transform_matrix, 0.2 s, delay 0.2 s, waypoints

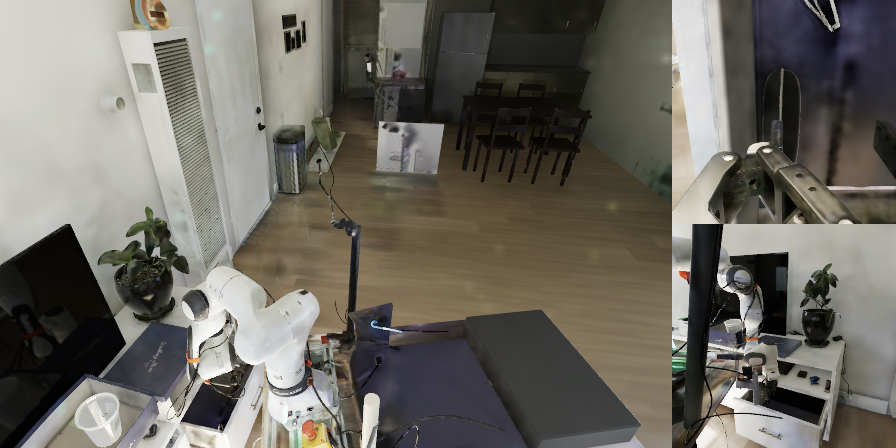R 290 -371 270, 1 -1 -100, 95 -31 1, 64. Camera -61 712 1743, -11 -85 -52, -99 13 0
matrix: 0.310 0.951 0.011 0.290 0.951 -0.310 -0.005 -0.371 -0.002 0.012 -1.000 0.270; gripper: 0.064

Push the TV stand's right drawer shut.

matrix: 0.201 0.979 -0.044 0.232 0.980 -0.200 0.022 -0.309 0.013 -0.047 -0.999 0.316; gripper: 0.002
